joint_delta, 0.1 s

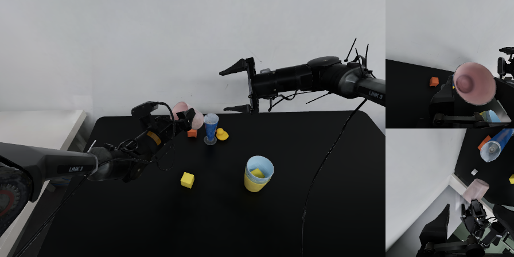R joints 8 116 -90 77 63 29, 453 -51 284, 22 91 -35, -74 -8 -67, 90. L joints -24 104 -43 7 -45 -41, 428 79 220, 84 -50 -22, -30 -76 58, 74. Camera 20 33 629, 66 2 -75, -1 -100 -4

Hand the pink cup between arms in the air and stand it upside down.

R518511490510482509499 L502491504480419420493
